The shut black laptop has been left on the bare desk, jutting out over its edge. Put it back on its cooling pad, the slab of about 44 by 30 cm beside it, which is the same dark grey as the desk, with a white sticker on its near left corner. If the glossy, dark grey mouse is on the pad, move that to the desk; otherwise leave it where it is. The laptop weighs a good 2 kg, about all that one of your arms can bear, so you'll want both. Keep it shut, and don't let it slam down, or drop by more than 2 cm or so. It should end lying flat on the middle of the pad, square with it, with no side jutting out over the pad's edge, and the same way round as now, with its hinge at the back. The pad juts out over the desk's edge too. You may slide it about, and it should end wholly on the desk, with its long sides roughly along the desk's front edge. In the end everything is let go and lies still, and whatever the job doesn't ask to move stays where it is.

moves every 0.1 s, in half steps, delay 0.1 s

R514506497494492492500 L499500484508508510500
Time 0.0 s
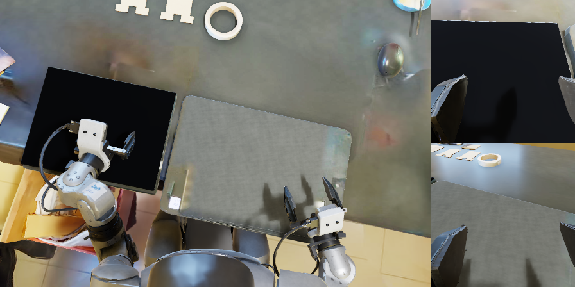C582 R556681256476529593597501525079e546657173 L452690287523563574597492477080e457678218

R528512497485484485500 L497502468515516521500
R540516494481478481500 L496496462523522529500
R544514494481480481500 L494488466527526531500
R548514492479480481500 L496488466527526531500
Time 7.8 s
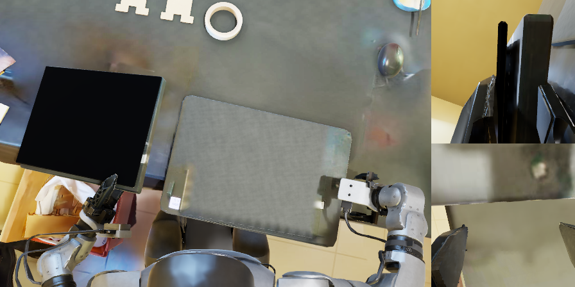C582 R594710248486599502523501597079e583646208 L457684259552488584536593491027e441664188

hold
hold
hold
R484502503
R468504505
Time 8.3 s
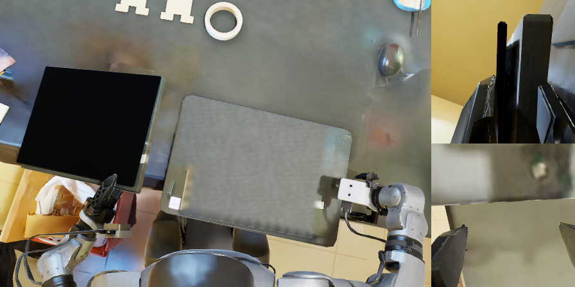C582 R594710248486599502523501597079e583646208 L457683259552487585537593491027e441664188

R443506515500500506500
R425506520503500512500
R413506522503500518500
R403504527503498520500
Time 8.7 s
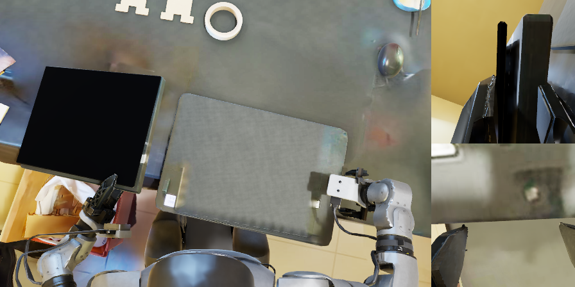C582 R586710251485599502523501597079e582648207 L457683259552488585537593491027e441664188

R419502522503500518500
R419502520503498518500
R415502520503498518500
R417502520503496518500
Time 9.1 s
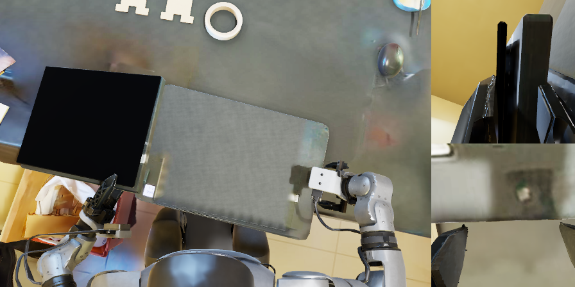C582 R573710256477597506524500597079e580652208 L457683259552487585537593491027e441664188

R417502520501496518500
R417502520501496518500
R419502518503496518500
R419502516503496518500
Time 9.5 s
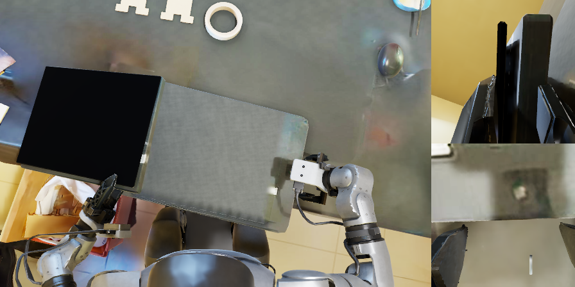C582 R561711260467594507523501597079e578656211 L457683259552487585537593491027e441664188

R415500520503496518500e485518525
R419498520503496516500e485516525
R415500514501496518500
R409500516501496520500
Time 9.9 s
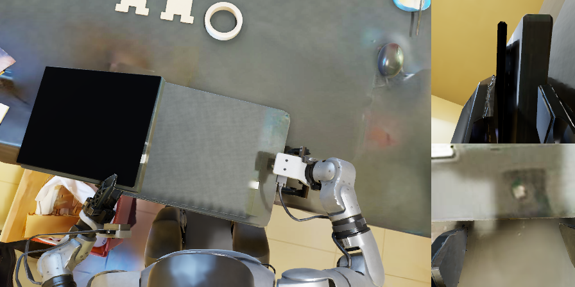C582 R549711264461592508522501597079e575659215 L457683259552487585537593491027e441664188

R415498518503496518500
R417498518503496518500
R415500518503496518500
R417498518503494516500
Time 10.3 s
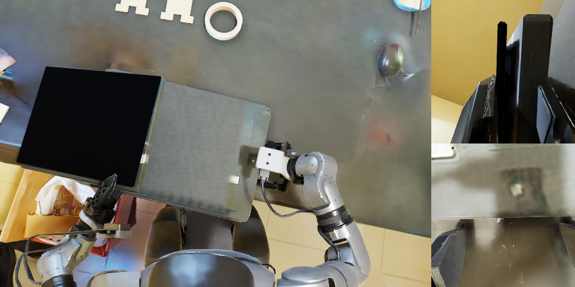C582 R537711268452587509522502598079e571663219 L457683259552487585537593491027e441664188

R421498516503494514500 L504508500500502504490
R421498516503496514500 L506514498500502506490
R432498511502496510500 L512530497501500514490
R450498504500496506500 L518544497501500518490
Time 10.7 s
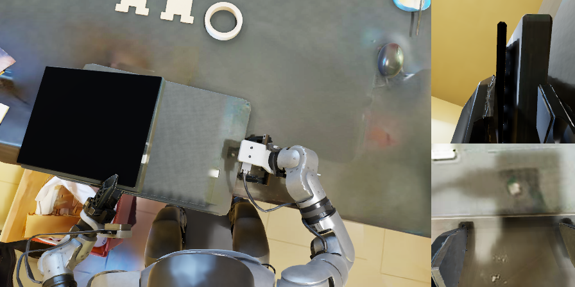C582 R525711271446583510521502598079e566666223 L457685259553488584535593492027e442664189

R470498499 L520550495499500524490
R476498497500496504500 L518550495497502524490
R480498495500494504500 L514534495497502518490
R480498495500494504500 L518538493493506518490
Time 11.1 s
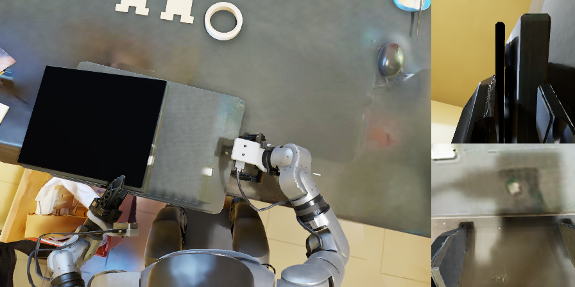C582 R522711272445583510521502598079e564667225 L459691259552492585524597494026e444666189

R480498495 L520540491491506516490
R482498495 L522542491489506519490
R484498495 L520534491491506514490
R484498495 L520532489489506513490
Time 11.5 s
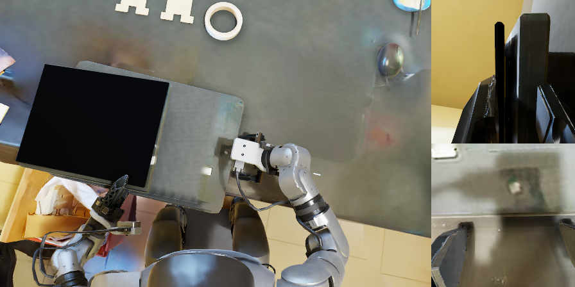C582 R522711272445583511521501598079e564667225 L460694259552496585516599495026e445667189

R486498497 L519534487489506513490
R490498496 L519536487489506513490
R492498496 L521538485487508513490
R492498496 L521538485487506513490
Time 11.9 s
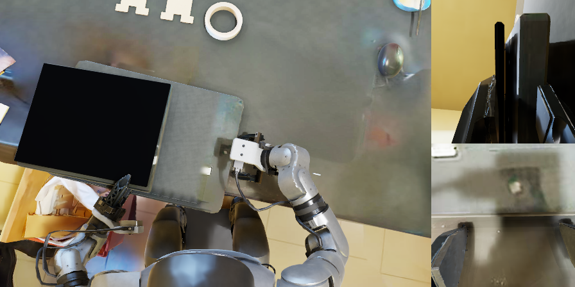C582 R521711272445583511521501598079e563667225 L460696260552499585510599495026e446667189

R494498496 L519532485486506511490
R494498498 L517528485488506507490
R496498498 L517524483488508505490
R496498498 L517524483488508503490
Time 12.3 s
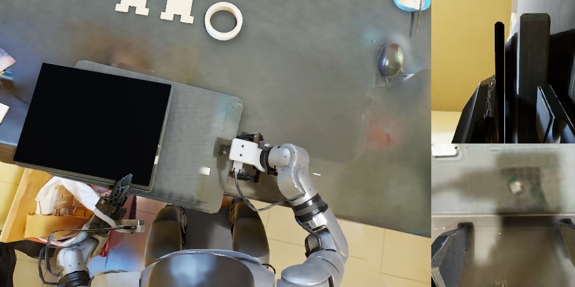C582 R521711272445583511520501598079e563667225 L461698260551502586506600494026e446668189

L517522483488508501490
L517522483488508501490
L515520483488508501490
L515518485490508500490
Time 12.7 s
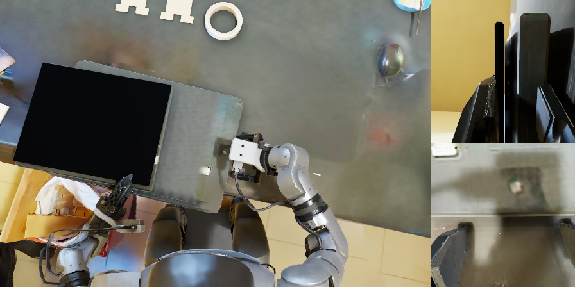C582 R521711272445583511520501598079e563667225 L461698260551503586505600494026e446668189

L516514489492506500490
L512510491494504498490
L512508491494504498490
L510506492496504496490
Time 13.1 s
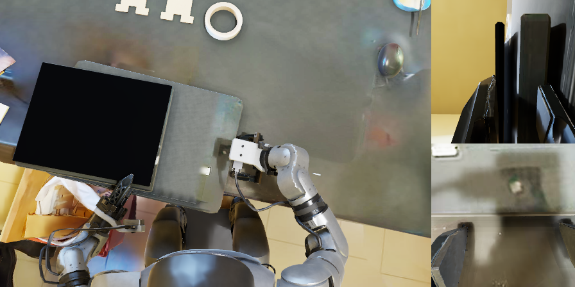C582 R521711272445583510520501598079e563667225 L461699260552505585503600492026e446668189

L508502494
L508504494
L508504492
L508504494
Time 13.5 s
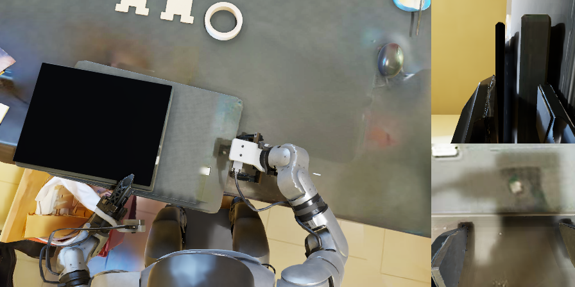C582 R521711272445583510520501598079e563667225 L461699260552505585503600492027e446667189

L508504494
L508504492
L508504492
L508504494
L508504494
L508504492
L508496494480504503514
L508490494466504508510
L506484494457502512534
L500484500457500514526
L492488508459498516523
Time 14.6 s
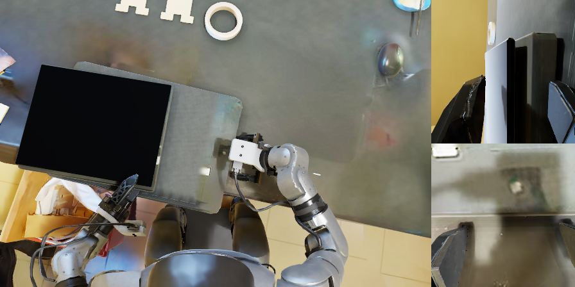C582 R521711272445583510520501598079e563667225 L464698258556524579499596472054e445665186

L490496508457496516511
L488496509461494514512
L486498509463492514508
R518496497 L482500499472490509506
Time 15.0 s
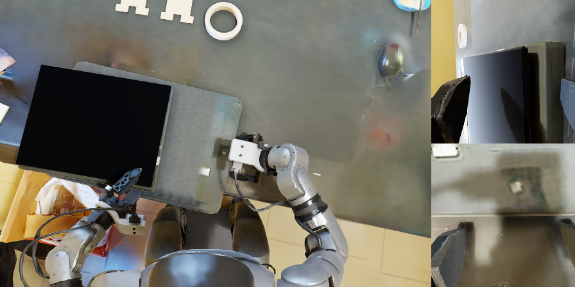C582 R521711272445583510520502598079e563667225 L466698258555548568489585449076e443662184

R534492492 L480500491480490507500
R560488491502502498500 L477498483490490504500
R586490498502506492500 L473498479496490504500
R600496501499508488500 L451490486495484514500
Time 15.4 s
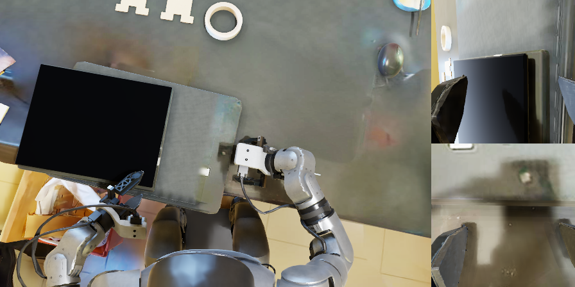C582 R524709269442581508517502598079e566666222 L466698254555556562487579440080e441659183

R600498505499508486500 L436476497491482522500
R606504507497510482500 L410468510485478531500
R606506507497510482500 L393466519482474537500
R608506505497510482500 L373478526480470539500
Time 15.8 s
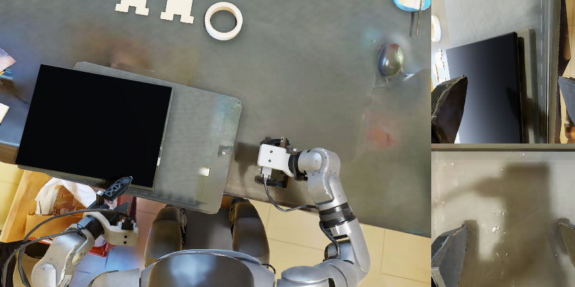C582 R538709269447584508518502598079e572662220 L458694252545567559480572434080e439654180

R610506505497510480500 L363488528480470539500
R610504505497510480500 L353498529480468541500
R610504505497510480500 L349498531480468541500
R612502507499510480500 L349498531480468541500
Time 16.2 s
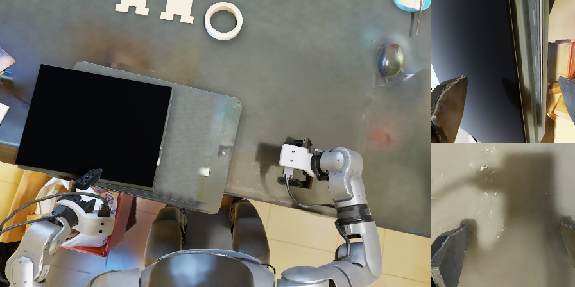C582 R553710268454588506519503598079e575658220 L440693254523582552471557423080e432648185

R612500507499510480500 L347496529482466541500
R614500505499512480500 L349496533484466541500
R614498503499512480500 L349500535484468541500
R618500500497512478500 L350504539482470539500
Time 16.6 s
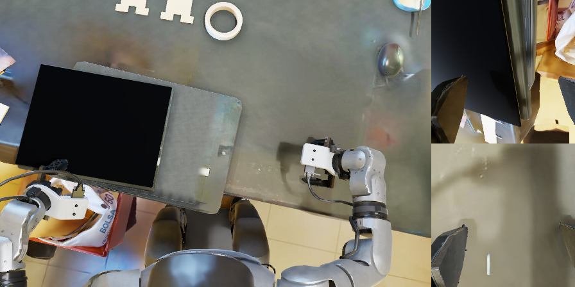C582 R567711269460591507520502598079e577655222 L419694259500591542468539414080e425644195

R618500496495510478500 L350506539482470539500
R588500492495510482500 L360508537484470537500
R559500487495510486500 L367512530484472535500
R541498488496510490500 L385512519485474531500
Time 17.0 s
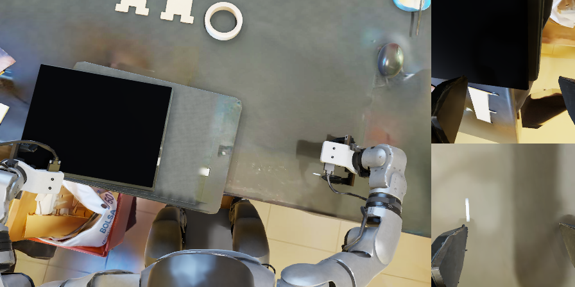C582 R578711270465593507521500598079e577652227 L400696269480592532469525408080e422641211

R539498488496510490500 L396508507485478529500
R537498488496510490500 L422508494487480521500
R536498490496510490500 L438498495493484516500
R524498495498508494500e508484500 L454494492499486512500
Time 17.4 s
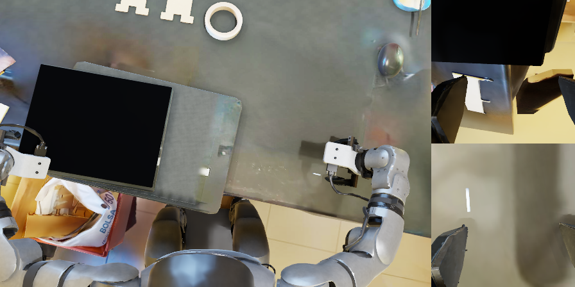C582 R581711269467594507523501597079e578651227 L389700273468592523472514405080e424644223

R516498497500504496500e508486500 L466488496502488510500
R504500498 L474484501506488508500
R496500504 L476482503506488508500
R496500502 L476482505506488508500
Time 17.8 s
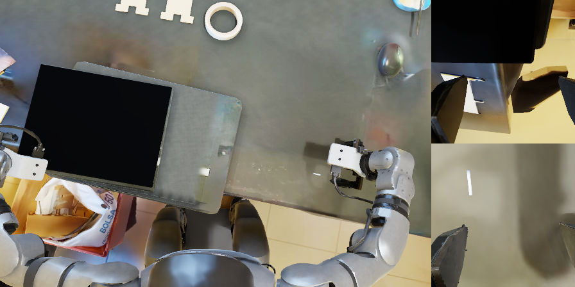C582 R584711268470595505525502597079e579650227 L387701271467592520472511405080e424644225

L474480505508488508500
L480482505506490506500
L488488505504494504500
L492492500
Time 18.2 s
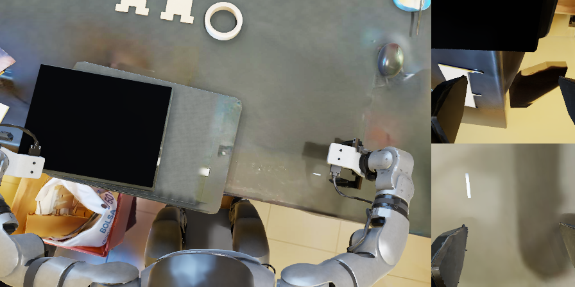C582 R583711268470595506525502597079e579650227 L385699272464591521476513404080e424644225

L494494502
L498496502
hold
hold
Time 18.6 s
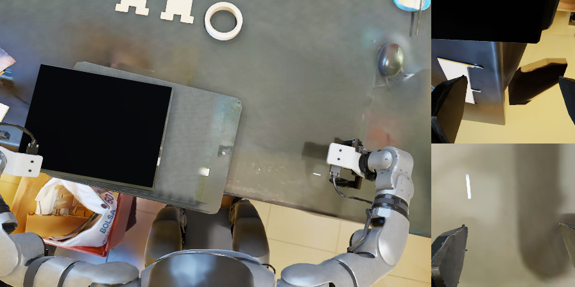C582 R583711268469595506524502597079e579650227 L384698272462590521477513403080e425644226

hold
L505512516
L510522536
L507544526
L502566500
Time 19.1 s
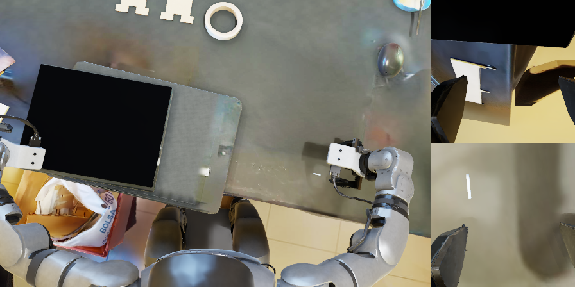C582 R583711268470595506524502597079e579650227 L385700277463590524477516404080e426645229

L504560490494500500500
L510542496498502498500
L516526499498504496500
L524518505500506496500
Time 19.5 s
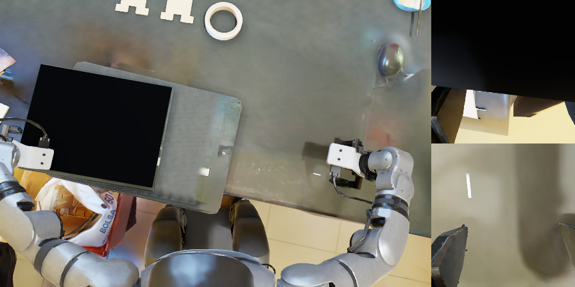C582 R583711268470595506524502597079e579650227 L386708277463590522478515404080e429648234

L532518504498506494500
L540516508500508490500
L549518512499510486500
L557522513499512484500
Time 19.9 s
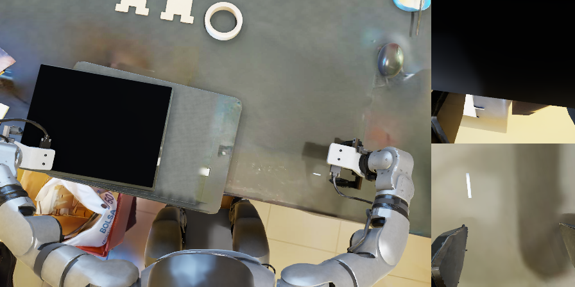C582 R583711268470595506524502597079e579650227 L386708276461590522479514403080e428649232

L569522515499512482500
L579522516497512480500
L593522518495514478500
L599522517495514476500
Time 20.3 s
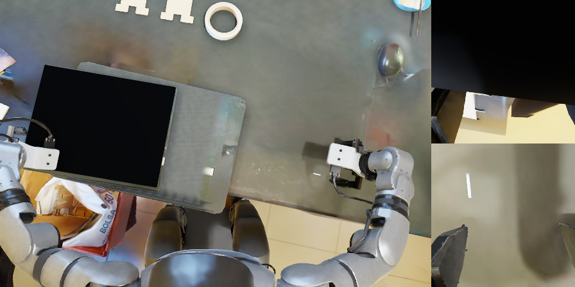C582 R583711268470595506524502597079e579650227 L389708276463591521480514403080e428650229

L603522517495512476500
L603522515495512474500
L603520515495512474500
L599518513495512476500
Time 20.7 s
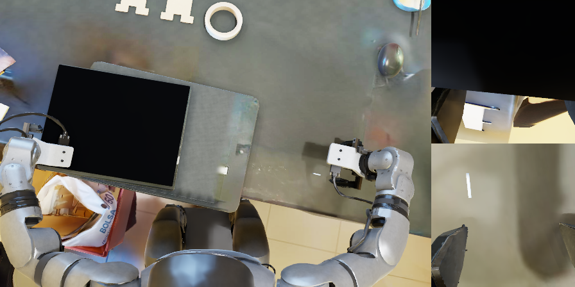C582 R583711268470595506524502597079e579650227 L399708277469593518480512403080e428652226

L597516511495512478500
L595514510495510478500
L595514510495510478500
L595512510495510476500
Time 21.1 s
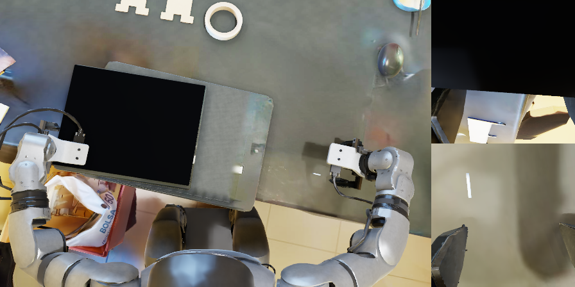C582 R583711268470595506524502597079e579650226 L409709278475596515480510402080e429654226

L593512510495510478500
L593510510495510478500
L591508510495510478500
L593506512495512478500
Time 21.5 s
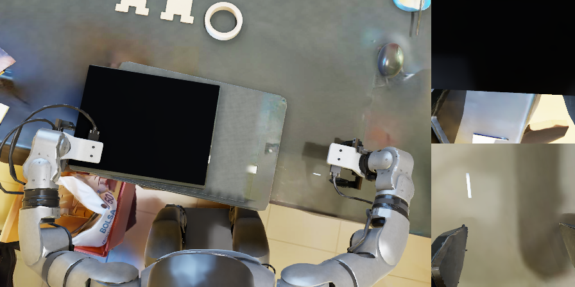C582 R583711268470595506524502597079e579650226 L419709278482598511482508402080e430657227

L593504512495512480500
L593504512495512480500e511506516
L593504510497512480500e509504516
L590504508495510480500
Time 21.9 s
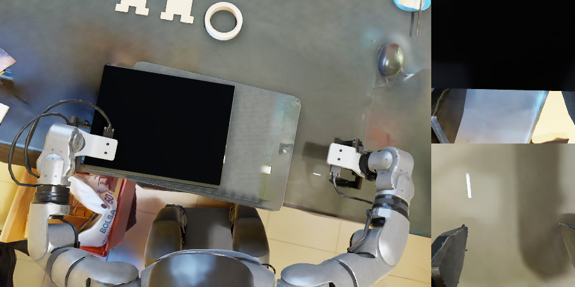C582 R583711268470595506524502597079e579650226 L429709279489599508481505402080e432658228

L592504508495510480500
L594502508495510478500
L594500508497512478500
L592500508497510480500e513502521
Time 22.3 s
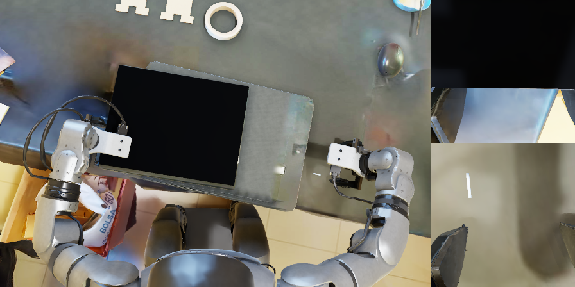C582 R583711268470595506524502597079e579650226 L438709280495600504482503402080e434659231

L591498510497510480500e513498525
L593498510497510480500
L592500508497512480500
L592498506495512480500
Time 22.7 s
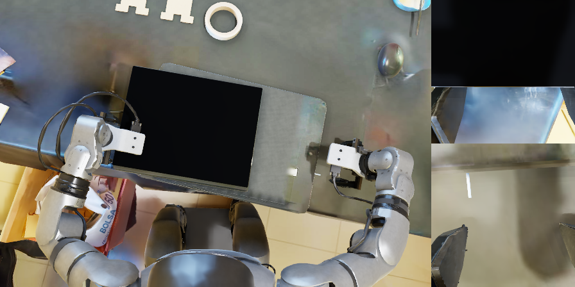C582 R583711268470595506524502597079e579650226 L447709280500600501483501401080e435659234

L574496507497512484500e513496523
L556496505499510486500e505488520
L516494505500506492500
L486492507498502496500
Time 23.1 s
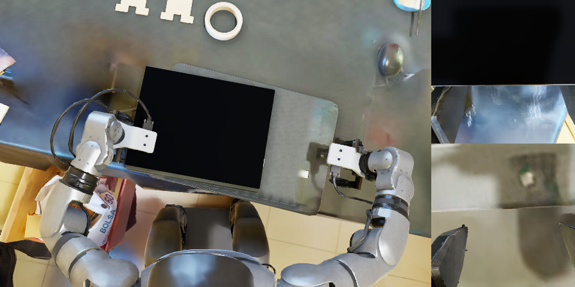C582 R583711268470595506524502597079e579650226 L454709281505600499481500402080e437658237

L479492525498500498500
L478490543500496498500
L499494556500498494500e524474549
L513498557500502492500e537472558
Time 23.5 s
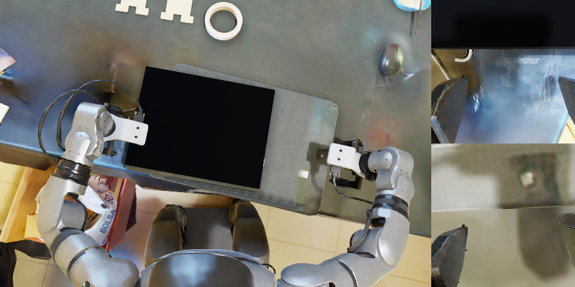C582 R583711268470595506524502597079e579650226 L449707286505600498483499401080e437655240

L516500549498502492500
L516504537496502492500
L513502527498502494500
L511500520
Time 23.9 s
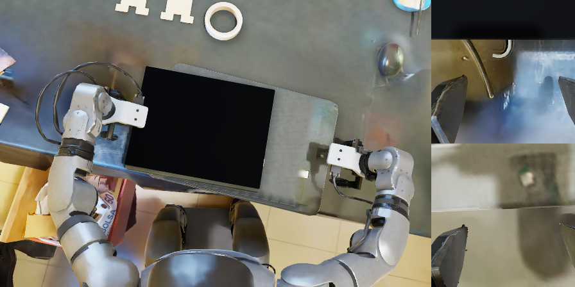C582 R583711268470595506524502597079e579650226 L450707294509600497484498401080e443651249

L511500512
L514498509
L514496509
L516494509502506498500
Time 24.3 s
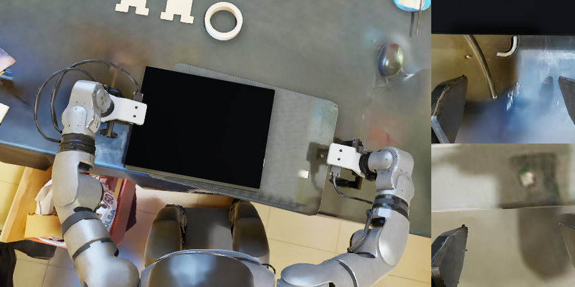C582 R583711268470595506524502597079e579650226 L449708295510599496485497401080e445650251

L516494509502506498500
L516494509
L510496506
L506498504
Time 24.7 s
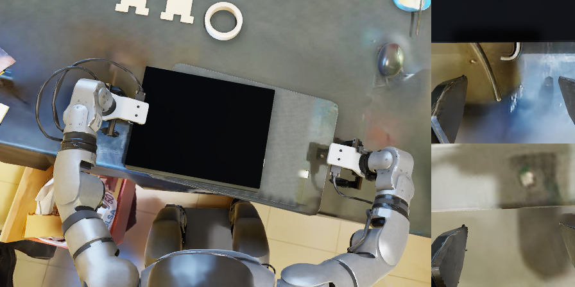C582 R583711268470595506524502597079e579650226 L451707296510599496483498402080e446650251

L504498504
hold
hold
hold
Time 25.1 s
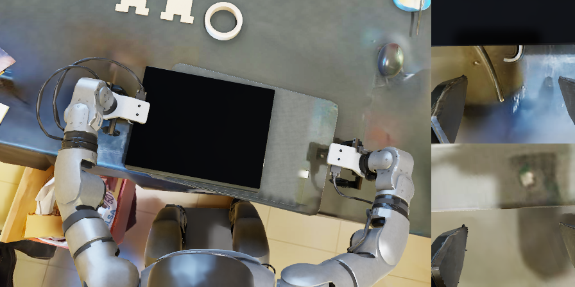C582 R583711268470595506524502597079e579650226 L451707296510599496482498402080e447650252

hold
R495500484 L518500503500500492500
R489502469 L536500508497500484500
R477500477 L540498506497500486500
R466500496 L532498498500498492500
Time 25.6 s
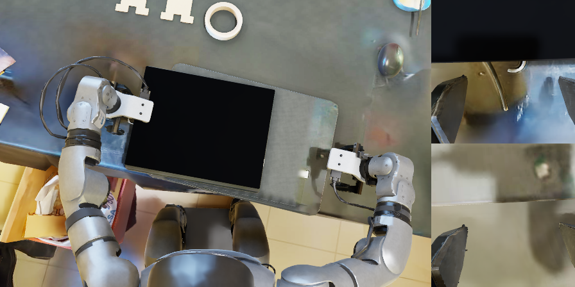C582 R584711265471596507525501597079e580649223 L455707297515599496481498402080e448650253

R470500505 L530498495500500494500
R480500505502502506500 L534498492500502490500
R486502501502500508500 L542496492499506486500
R488502501502500508500 L554496489499510482500
